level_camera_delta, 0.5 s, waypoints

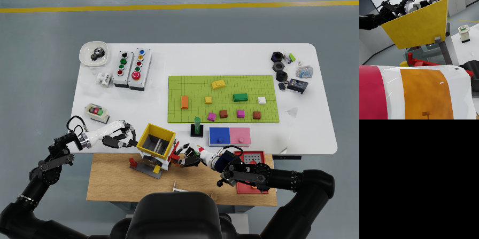R -31 1040 309, -100 8 1, 4 45 89, 20, tips -71 113 181, -80 164 200, -69 120 145, -87 120 134, -108 124 127. L -185 981 349, 87 17 -47, 44 17 88, 17, tips -1 144 169, 5 187 182, 17 144 132, 32 153 122, 53 161 116. Camera 1207, -1 91 41, 100 2 0

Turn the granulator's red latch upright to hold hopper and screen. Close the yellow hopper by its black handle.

R500500500500500500484t500499500 L499510497500500500486r500500500
